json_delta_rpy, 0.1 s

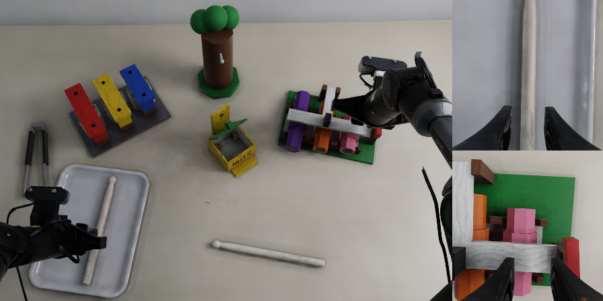R 412 -287 100, 26 -4 -96, -18 -98 -1, 28. L 183 273 64, 32 -24 -92, -14 -97 21, 25. Camera -2 1 856, 41 0 -91, 0 -100 0

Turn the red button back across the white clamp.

{"right": {"position": {"x": -1.5, "y": -4.3, "z": 2.0}, "rotation": {"roll": 0.0, "pitch": 0.1, "yaw": 0.2}}, "left": {"grip": 0.27}}
